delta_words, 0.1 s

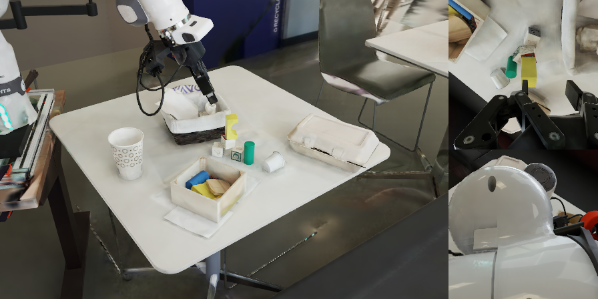R -29 504 984, 41 91 6, -16 1 99, 54. Camera 684, 0 57 82, 100 -1 0

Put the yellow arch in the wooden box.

R right 30 down 14 near 8 tipright 3 open 1
